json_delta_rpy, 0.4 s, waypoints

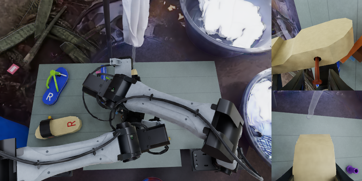R 294 -1 281, 62 -23 -75, -3 -96 27, 34. L 186 -1 262, 70 -1 -71, -71 16 -69, 31. Camera 55 3 883, 31 -3 -95, -3 -100 2

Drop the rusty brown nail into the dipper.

{"right": {"position": {"x": -0.1, "y": -0.1, "z": 0.1}, "rotation": {"roll": -0.1, "pitch": 0.0, "yaw": 0.0}, "grip": 0.00}, "left": {"position": {"x": -0.1, "y": 0.8, "z": -0.9}, "rotation": {"roll": 0.2, "pitch": 0.0, "yaw": 0.0}, "grip": 0.27}}
